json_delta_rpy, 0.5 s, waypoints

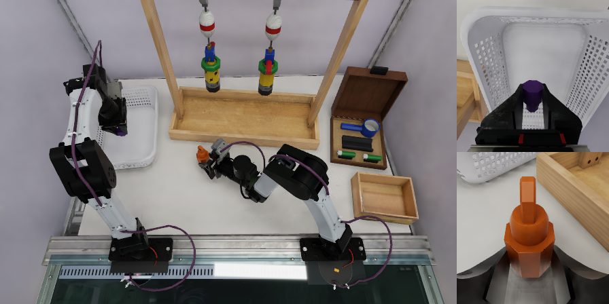R 308 111 46, 58 81 -8, 81 -58 -3, 44. L 363 388 160, 29 3 -96, -12 99 -1, 28. Camera -180 3 948, 50 2 -87, 0 -100 -2

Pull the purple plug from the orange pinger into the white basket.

{"right": {"position": {"x": 4.7, "y": 8.2, "z": -0.1}, "rotation": {"roll": 3.7, "pitch": -3.6, "yaw": -0.8}, "grip": 0.34}, "left": {"position": {"x": 19.1, "y": 36.8, "z": -107.3}, "rotation": {"roll": 1.1, "pitch": -0.4, "yaw": 3.5}, "grip": 0.16}}
